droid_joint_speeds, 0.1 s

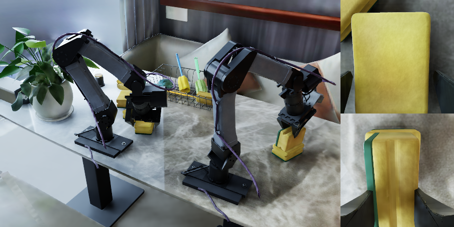R joints -33 82 55 -37 -3 -6, 257 -395 92, 40 -20 -89, -45 -89 0, 34. L joints -63 65 27 -50 -40 -85, 138 141 30, 58 27 -77, 40 -92 -2, 86. Camera -791 -494 757, 75 42 -52, 48 -87 0

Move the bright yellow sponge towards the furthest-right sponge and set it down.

[0.00, 0.00, 0.00, 0.00, 0.00, 0.00, 0.74, -0.07, -0.01, 0.01, -0.02, 0.00, -0.07, 0.05]
